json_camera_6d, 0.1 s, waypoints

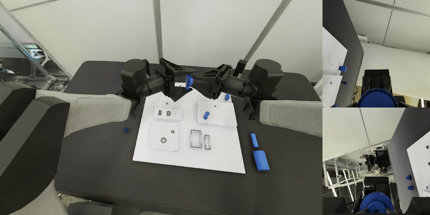R 110 -88 456, -82 -40 42, 2 70 71, 30. L 99 -89 456, 88 -36 32, -3 -70 -71, 71. Camera 512, -4 -53 -84
{"right": {"position": [0.110, -0.088, 0.456], "rotation": [0.579, -0.592, 0.561, 0.022, 0.699, 0.714], "gripper": 0.030}, "left": {"position": [0.099, -0.089, 0.456], "rotation": [-0.481, -0.616, 0.624, -0.031, -0.699, -0.714], "gripper": 0.071}}

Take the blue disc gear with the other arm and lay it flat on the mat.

{"right": {"position": [0.110, -0.088, 0.456], "rotation": [0.581, -0.594, 0.557, 0.030, 0.700, 0.714], "gripper": 0.017}, "left": {"position": [0.093, -0.090, 0.459], "rotation": [-0.477, -0.621, 0.621, -0.023, -0.698, -0.716], "gripper": 0.072}}
